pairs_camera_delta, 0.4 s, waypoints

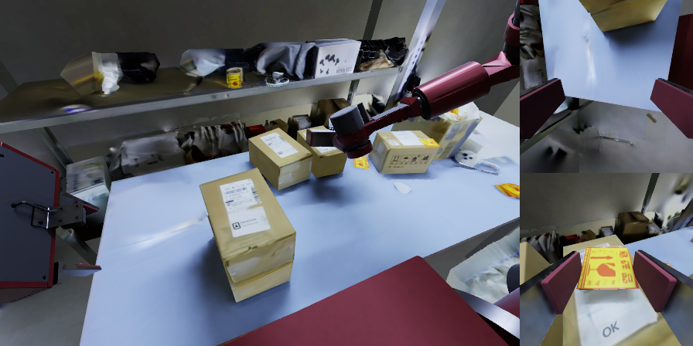R 228 -138 780, 2 -29 96, 100 2 -2, 52. L -268 101 348, 12 44 89, 35 82 -45, 92. Base. Head -22 42. Camera 556, 0 -75 -67

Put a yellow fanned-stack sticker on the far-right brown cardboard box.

R: position x=-4 y=+0 z=+0 rotation rx=+0.0 ry=-0.2 rz=-0.2 grip=-4 | L: rotation rx=-0.1 ry=+0.0 rz=+0.0 grip=-1 | base forward=+0 left=+0 turn_left=+0.0 | head pan=+0.1 tilt=+0.0
